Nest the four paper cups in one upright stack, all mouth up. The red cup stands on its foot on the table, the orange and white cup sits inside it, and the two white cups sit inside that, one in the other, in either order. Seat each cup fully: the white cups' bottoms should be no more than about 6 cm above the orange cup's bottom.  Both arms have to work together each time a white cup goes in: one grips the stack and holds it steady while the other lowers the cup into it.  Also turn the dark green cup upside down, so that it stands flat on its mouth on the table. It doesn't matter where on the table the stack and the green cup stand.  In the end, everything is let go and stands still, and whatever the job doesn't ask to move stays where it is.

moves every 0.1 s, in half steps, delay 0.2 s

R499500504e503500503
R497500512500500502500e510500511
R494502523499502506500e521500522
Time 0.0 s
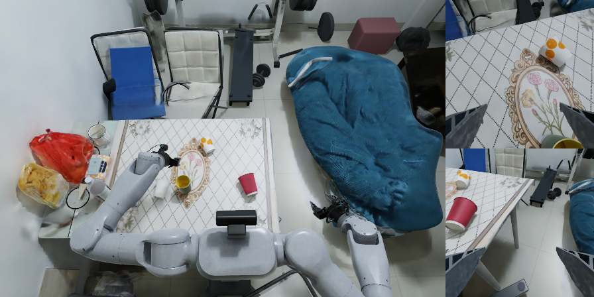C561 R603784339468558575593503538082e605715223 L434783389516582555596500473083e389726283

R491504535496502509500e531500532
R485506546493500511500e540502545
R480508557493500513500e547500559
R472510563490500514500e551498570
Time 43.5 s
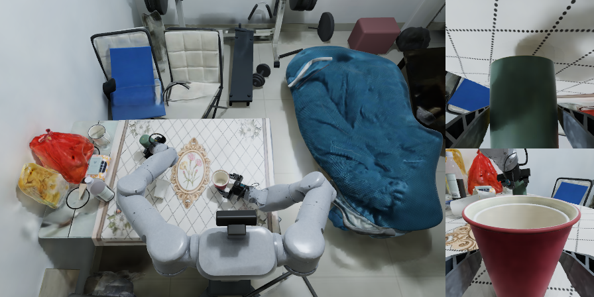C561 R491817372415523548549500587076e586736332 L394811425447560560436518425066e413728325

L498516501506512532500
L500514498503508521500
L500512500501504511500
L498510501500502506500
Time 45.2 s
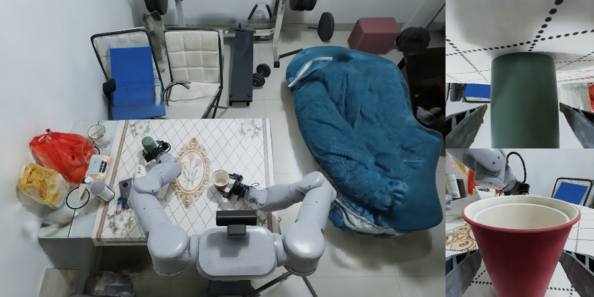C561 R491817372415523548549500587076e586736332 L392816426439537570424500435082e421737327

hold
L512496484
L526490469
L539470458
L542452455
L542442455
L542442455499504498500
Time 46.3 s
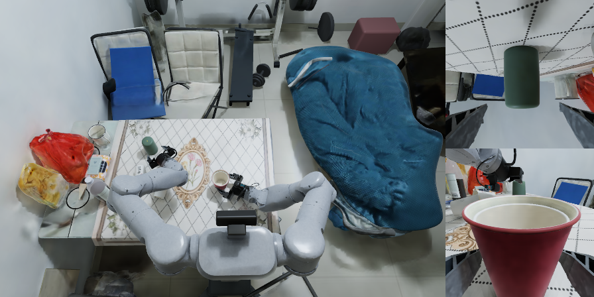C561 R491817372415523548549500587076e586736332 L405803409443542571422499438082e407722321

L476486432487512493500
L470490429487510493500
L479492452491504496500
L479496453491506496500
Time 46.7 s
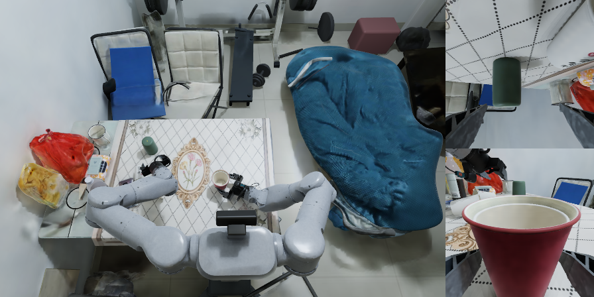C561 R491817372415523548549500587076e586736332 L402800395453552571416497446082e395714307

L477498443489512493500
L464502429487508493500
L473500452491504496500
L478502464489506493500
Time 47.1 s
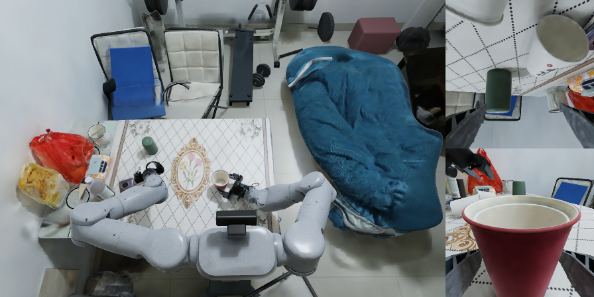C561 R491817372415523548549500587076e586736332 L398799386459559570413497452082e389711294

L482504465487510493500
L476502465489508493500
L482502473491506496500
L484500480495504497500
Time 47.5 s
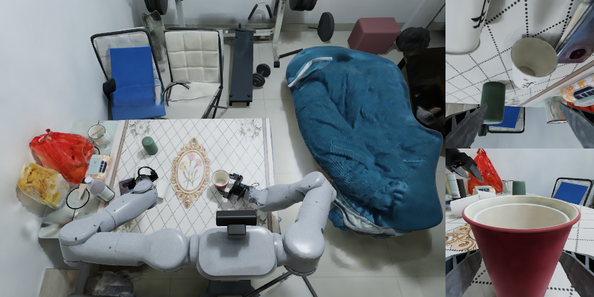C561 R491817372415523548549500587076e586736332 L394801376467567566409497458082e386710279

L491500487497504497500
L490504489493506496500
L493506494489510495500
L489506495491508496500
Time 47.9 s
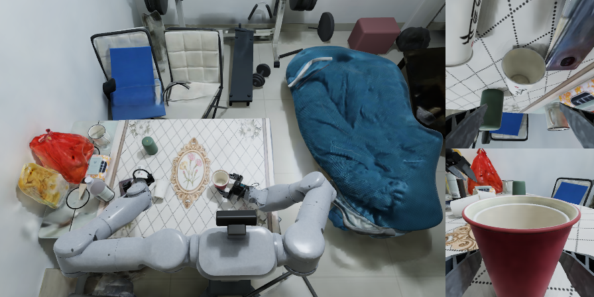C561 R491817372415523548549500587076e586736332 L391801372471571564408497461082e386710272

L489506495491506496500
L491506494489508495500
L492502498495504497500
L494502500495504497500
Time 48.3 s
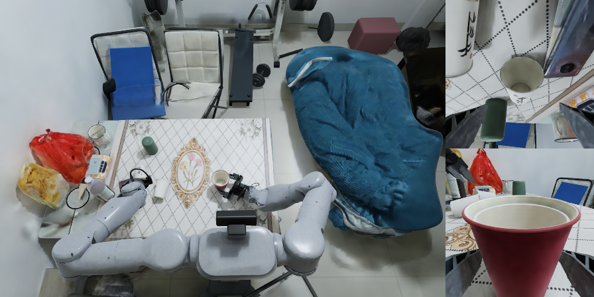C561 R491817372415523548549500587076e586736332 L391804370479578559405498469082e386710270

L498504500489508495500
L495500503493506496500
L497498505
hold
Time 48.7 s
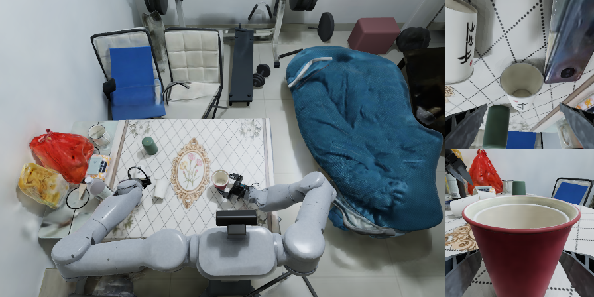C561 R491817372415523548549500587076e586736332 L390804370484582555404500473082e386710269

hold
hold
L498512508
L498524518
L497542520
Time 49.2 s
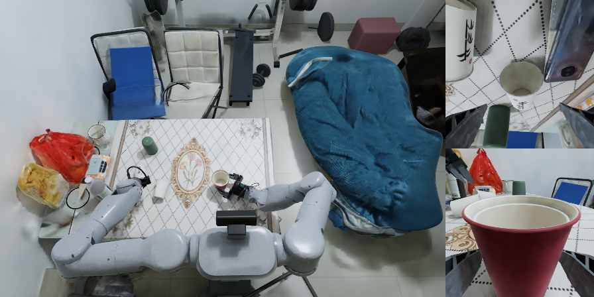C561 R491817372415523548549500587076e586736332 L390804371485582556403500474082e386710270

L497554520
L496562516
L495562513
L496550509
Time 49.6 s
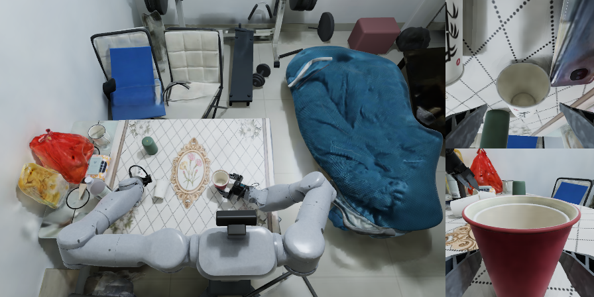C561 R491817372415523548549500587076e586736332 L389812375485581556404501474082e386710279

L497538505
L500520502500500502494
L499508498500500502494
L500502498500500500488
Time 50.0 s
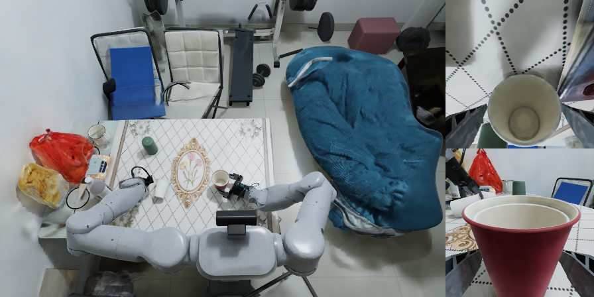C561 R491817372415523548549500587076e586736332 L388821378485582556403500474081e388712288

L500502498500500500488
L500502498500500500488
L500502498500500500488
L500502498498500500494
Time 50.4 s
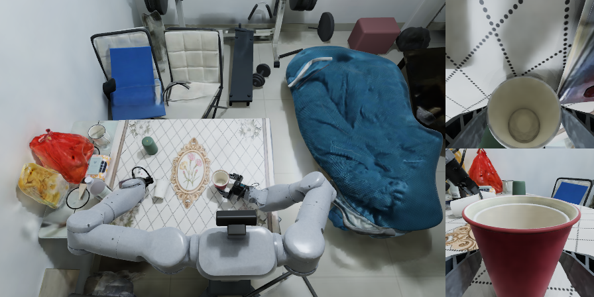C561 R491817372415523548549500587076e586736332 L388821378485581556404500474070e388712288

L500502498498500500494
L500482498500500500494
L500464498500500500504
L500438500
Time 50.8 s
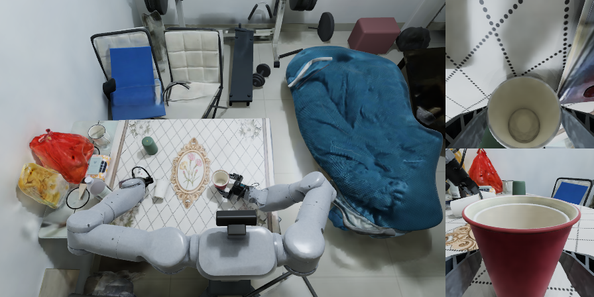C561 R491817372415523548549500587076e586736332 L388821377485582556403500474070e388712287

L500424502
L499448506
L499480506
hold
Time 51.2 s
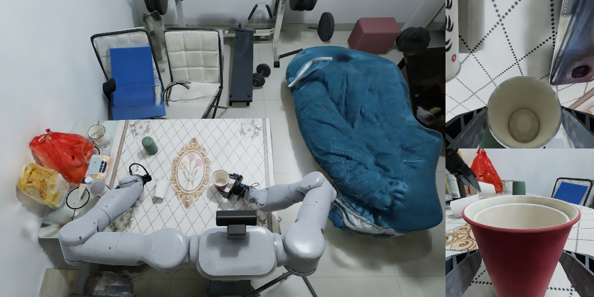C561 R491817372415523548549500587076e586736332 L389810377485582555403500474070e386710280

hold
L517486498495494495500
L533470498491488487500
L563452503488484481500
L582444502485482476500
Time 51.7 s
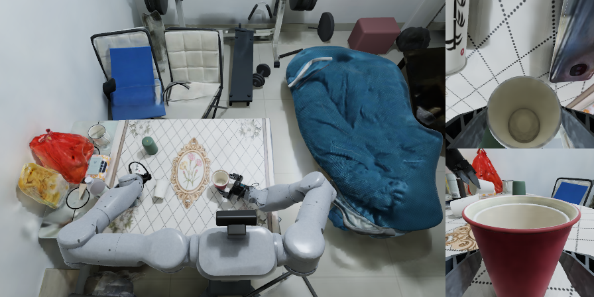C561 R491817372415523548549500587076e586736332 L389809376485583553404501472070e386710279

L585448505489486479500
L575458506492490484500
L567468502491490485500
L567470502491490487500
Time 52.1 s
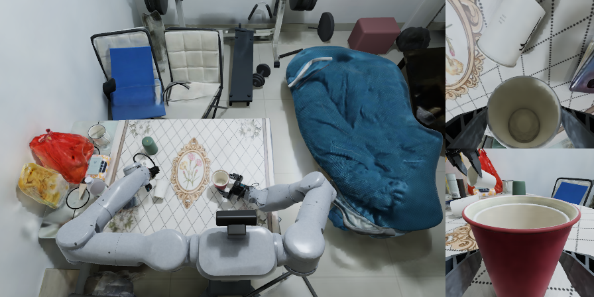C561 R491817372415523548549500587076e586736332 L403799376492590543410511459070e386709280

L570470501491490487500
L569472503493490486500
L569474503493490486500
L570476499491490487500
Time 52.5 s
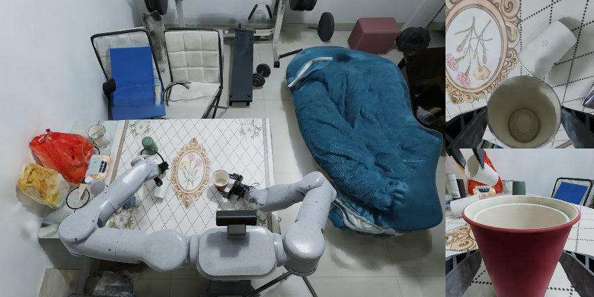C561 R491817372415523548549500587076e586736332 L419793375499594535416518449070e387708286

L570476501491492487500
L570478501491492485500
L572478499491490485500
L570480499491490487500
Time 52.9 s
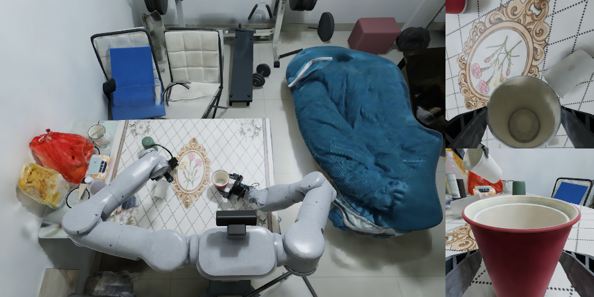C561 R491817372415523548549500587076e586736332 L433789374506596528422522441070e389707293

L572482499491490485500
L572482499489488485500
L568484498489488487500
L570486499489488485500
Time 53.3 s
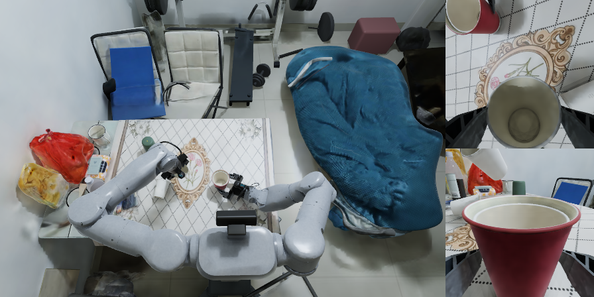C561 R491817372415523548549500587076e586736332 L447785374514597522430525433070e391706300

L571488495488488483500
L567490496488488483500
L568490498486486482500
L573492498484484480500
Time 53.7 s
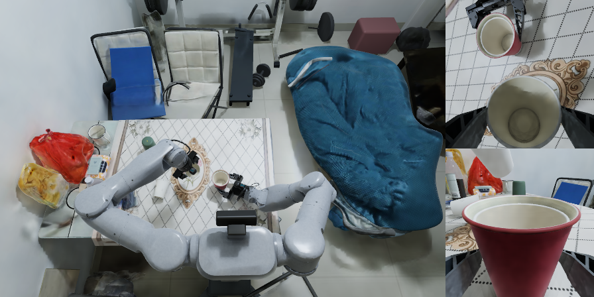C561 R491817372415523548549500587076e586736332 L461782373523596515440527424070e395706307

L558494500489486485500
L556498498488484483500
L565498496483480475500
L563502497482480475500
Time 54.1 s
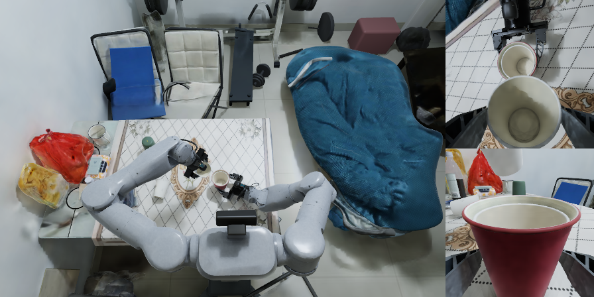C561 R491817372415523548549500587076e586736332 L473780372533594510451526417070e398707312

L554504497482480475500
L544506497480478474500
L536508497480478474500
L527510499480478474500
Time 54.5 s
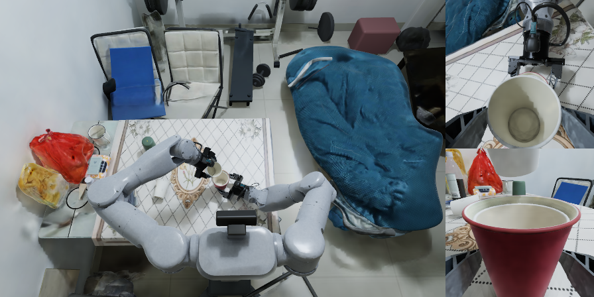C561 R491817372415523548549500587076e586736332 L487780371551586504471521407070e400711315

L521512499480478474500
L515514500482478475500
L509514498482478475500
L502510499484482482500
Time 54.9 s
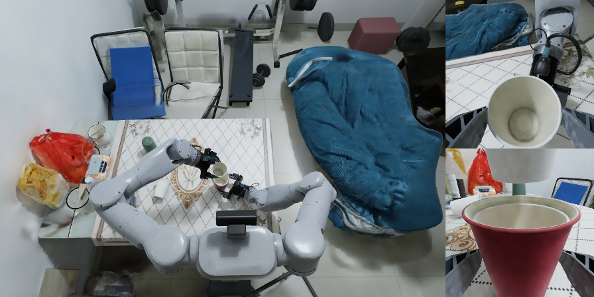C561 R491817372415523548549500587076e586736332 L493781371566575501489511401070e399716314

L498508501489486487500
L500514502496494493500
L498526500
L500538500
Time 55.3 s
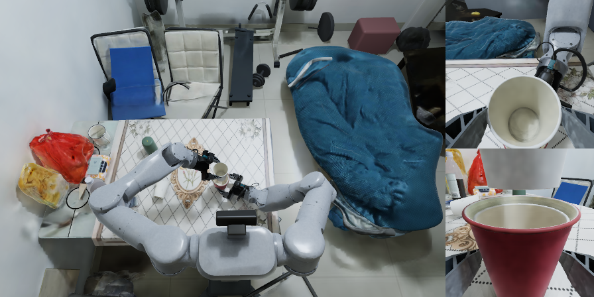C561 R491817372415523548549500587076e586736332 L494782371575566502501503400070e398719312

L500546498
L499550498
L499546498
L500532498
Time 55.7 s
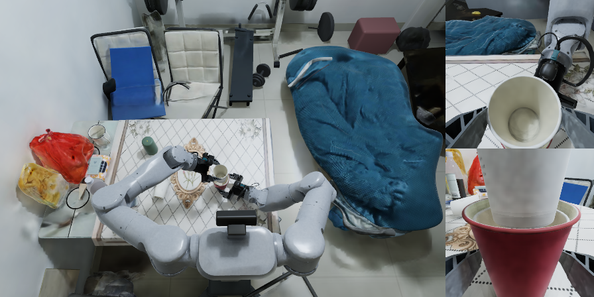C561 R491817372415523548549500587076e586736332 L494789371575566503501503400070e399722312

L500526498
L500524500
L500526500
L500520500
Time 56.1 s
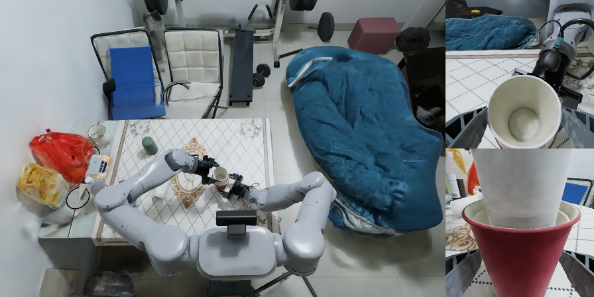C561 R491817372415523548549500587076e586736332 L494795371575566503501503400070e400724313

L500516498
L500512500
L500512500
L500512500
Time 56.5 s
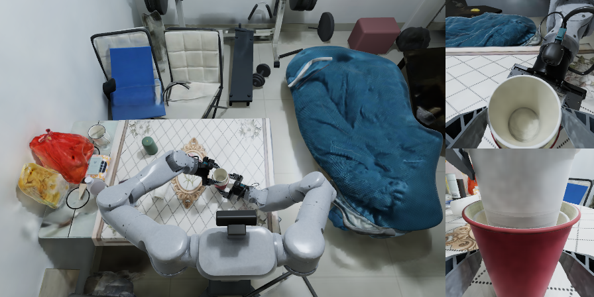C561 R491817372415523548549500587076e586736332 L494799371575566502501503400070e401725313

L500514498
L500512498
L500508498
L500504500
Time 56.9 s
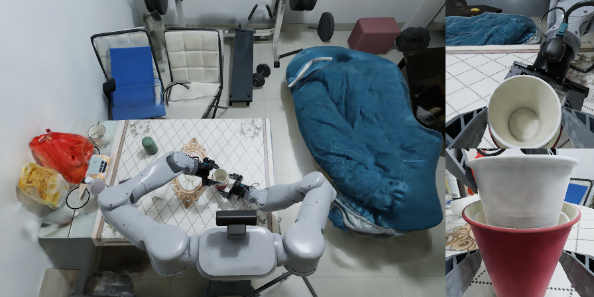C561 R491817372415523548549500587076e586736332 L494801371575566502501503400070e402726313

hold
hold
L500502500498500500514
L500502500498500500514
L500502498500500500509
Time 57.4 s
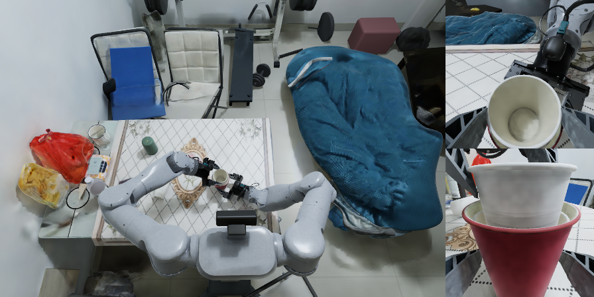C561 R491817372415523548549500587076e586736332 L494801371575566502501502400071e402726314

hold
hold
hold
L488486499
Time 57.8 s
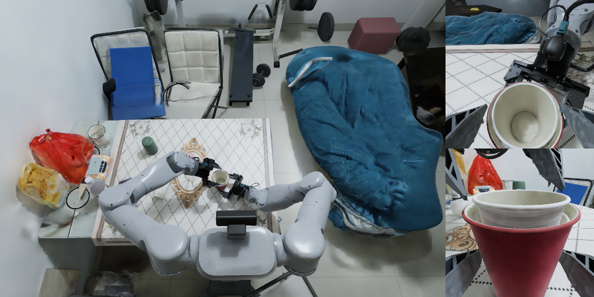C561 R491817372415523548549500587076e586736332 L494801371575566502501502400082e401726313

L477468501
L466450504500496502500
L460440504498492501500
L446454503493482504500
L433472504487472509500
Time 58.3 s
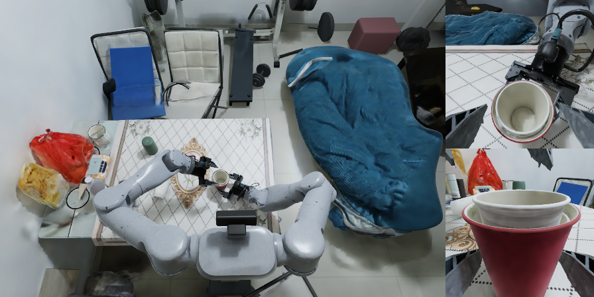C561 R491817372415523548549500587076e586736332 L489795370574567502502501400082e399723310

L426488500487472509500
L425492502490476506500
L428498501490478506500
L428502499490480506500
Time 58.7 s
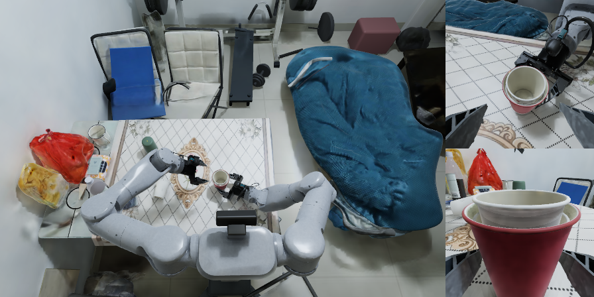C561 R491817372415523548549500587076e586736332 L478790370570571508517494402082e394719303

L428504499490480506500
L426506500490480506500
L426508500492480506500
L424510500492480506500
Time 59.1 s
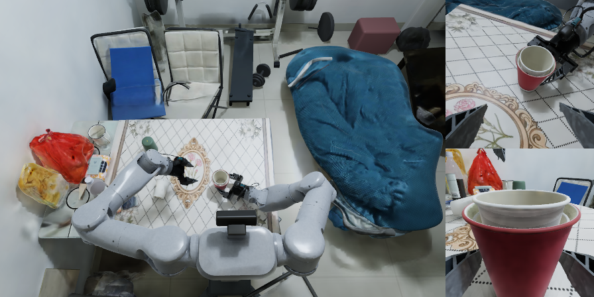C561 R491817372415523548549500587076e586736332 L461791370565575514534488407082e390716295

L424512500490480506500
L426512500488478505500
L426514500490478506500
L426514500490478506500
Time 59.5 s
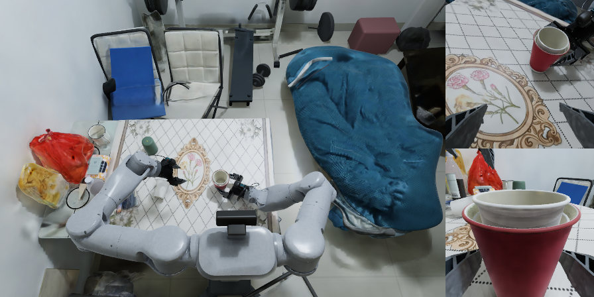C561 R491817372415523548549500587076e586736332 L446793370559578517547484413082e388714290

L426516498488476507500
L428516501488474507500
L442514500490478506500
L447514499490478506500
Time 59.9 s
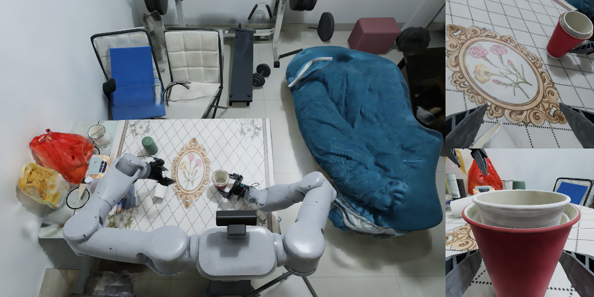C561 R491817372415523548549500587076e586736332 L432796369553583520561480423082e387713286

L451516500488476507500
L456514501490478506500
L469510501490480506500
L473510500490480506500
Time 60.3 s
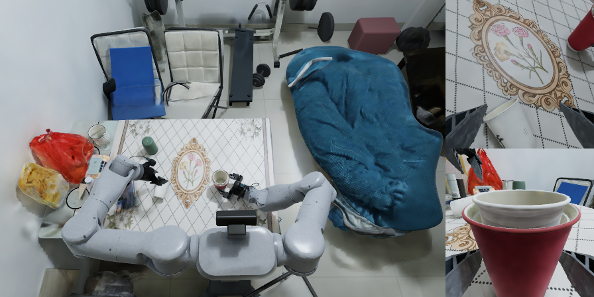C561 R491817372415523548549500587076e586736332 L421800369545587521573478436082e387713285

L479508501493482504500
L484508500493488502500
L488506499493486504500
L491506502492482506500
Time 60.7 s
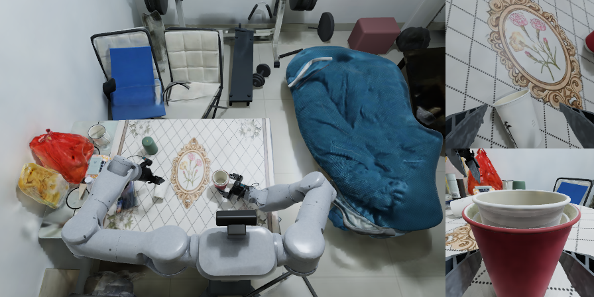C561 R491817372415523548549500587076e586736332 L416802369539590521582477447082e387713285

L496506501493484504500
L496506501493488502500
L498508500488480505500
L498508500485470509500
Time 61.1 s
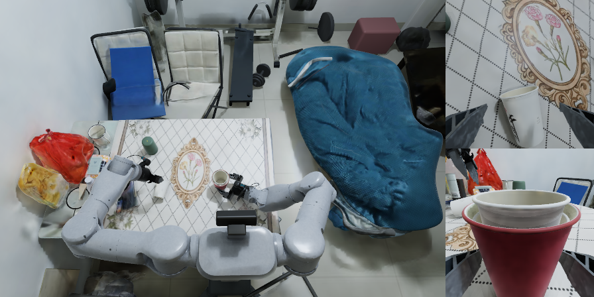C561 R491817372415523548549500587076e586736332 L414803369533592521588478458082e387713285

L504504499488478505500
L506502500493486504500
L504500501497492503500
L506500501
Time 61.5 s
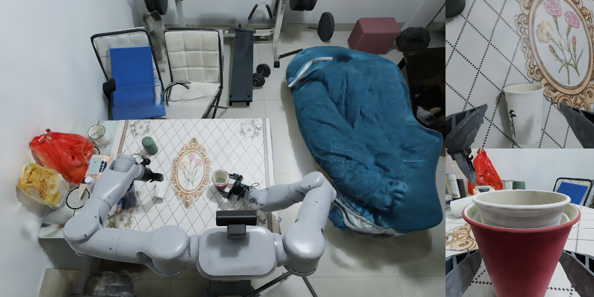C561 R491817372415523548549500587076e586736332 L413805369525595518595479476082e388714286

hold
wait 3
L506512501
L510526500499502498500
L514544501
